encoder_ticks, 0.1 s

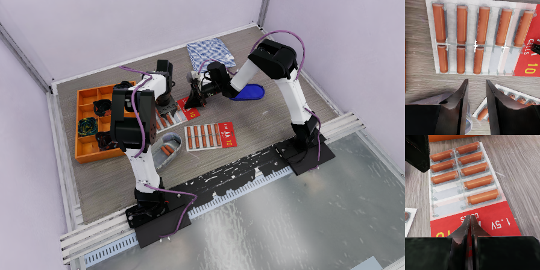R joints 28 128 59 45 -51 -12, 363 40 21, 13 96 -25, 98 -16 -13, 0. L joints -30 103 71 -40 -10 -36, 324 136 60, 32 0 -95, 13 -99 4, 23. Camera -265 248 873, 47 -21 -86, -42 -91 0
2369,3499,2723,2559,1470,1909,0,1708,3224,2856,1592,1936,1643,23

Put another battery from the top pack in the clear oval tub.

2369,3499,2723,2559,1470,1909,0,1709,3267,2907,1594,1953,1681,22
